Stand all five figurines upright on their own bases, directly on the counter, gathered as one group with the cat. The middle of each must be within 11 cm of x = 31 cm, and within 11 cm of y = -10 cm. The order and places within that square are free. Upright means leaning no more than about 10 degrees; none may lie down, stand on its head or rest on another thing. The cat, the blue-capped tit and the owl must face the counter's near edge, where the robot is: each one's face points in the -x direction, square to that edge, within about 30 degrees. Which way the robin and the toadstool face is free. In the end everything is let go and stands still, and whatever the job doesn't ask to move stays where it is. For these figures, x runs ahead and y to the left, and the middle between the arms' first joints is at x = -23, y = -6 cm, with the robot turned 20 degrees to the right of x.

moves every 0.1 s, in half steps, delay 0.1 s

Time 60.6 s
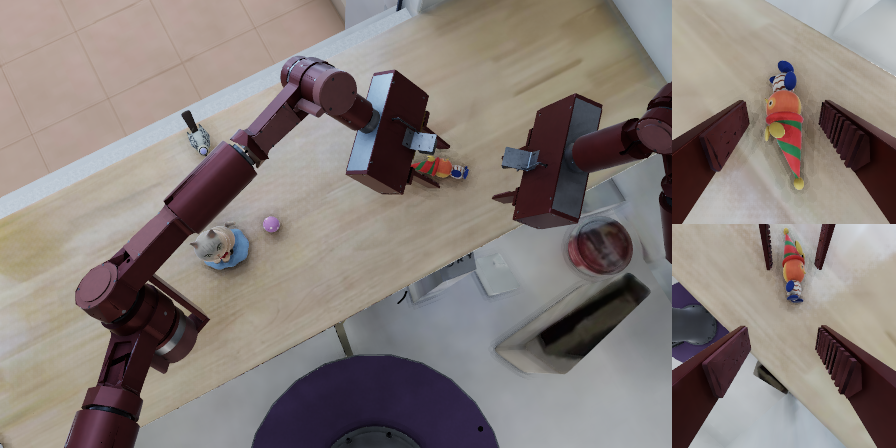C580 R568741313469595508526500597054e638735265 L547758322568571482474500403059e440703263

L500502500500500500464
L500500502500500500486
L500500500500500500492
L500500500500500500492
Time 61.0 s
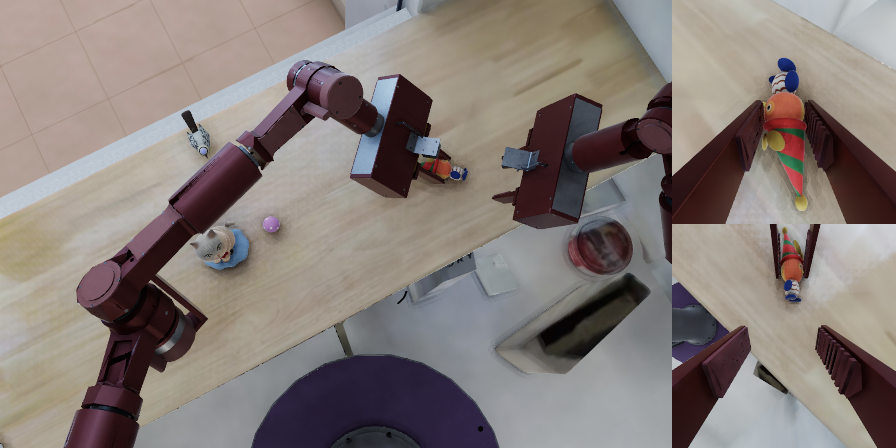C580 R568741313469595508526500597054e638735265 L548759321568571481474500403032e441702264

L500500500500500500492
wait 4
L500474500
L500448500
L470454512527516498490
L442468524551530495490
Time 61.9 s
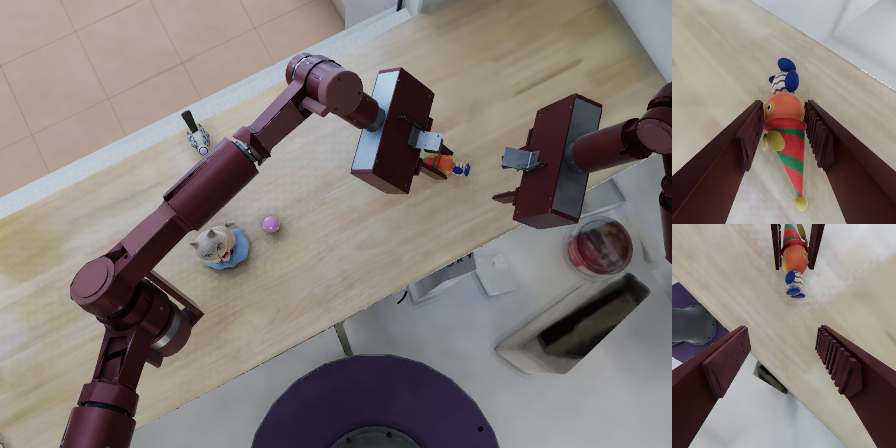C580 R568741313469595508526500597054e638735265 L547752322568571483471504404032e437701264

L429482528559532498490
L423492529562532503490
L423496527562536505490
L425496528560536507490
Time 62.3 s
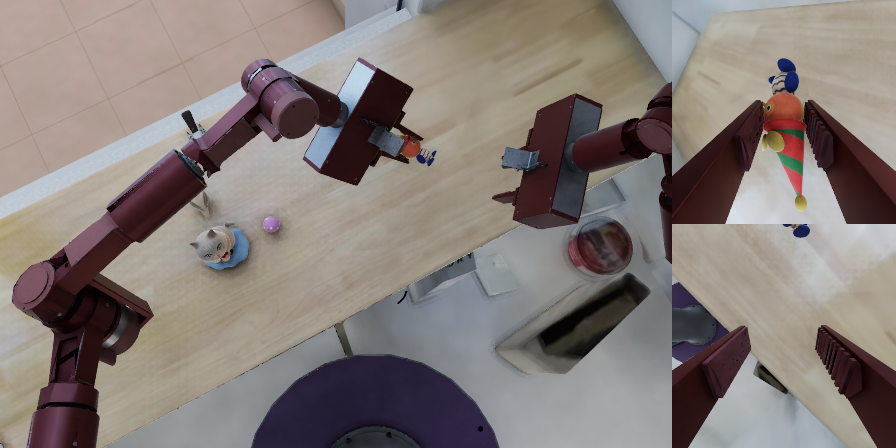C580 R568741313469595508526500597054e638735265 L533747328566575499448544427032e420702263

L423494527559536511490
L423494527559536514490
L425494530558536516490
L425494528558536518490
